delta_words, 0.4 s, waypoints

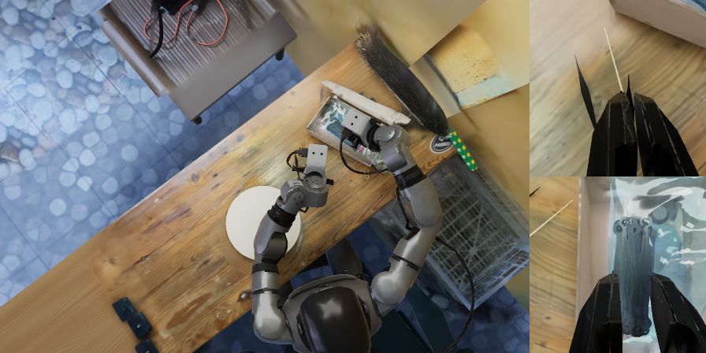R 229 1098 175, -43 87 24, 50 1 86, 20. L 132 1121 90, 7 87 48, 99 -1 -11, 5. Camera 1175, 0 100 5, 100 0 0

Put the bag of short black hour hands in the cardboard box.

R right 11 down 24 away 4 tipaway 1 cw 1 close 7 L right 19 down 22 away 4 tipnear 3 tipleft 1 close 3
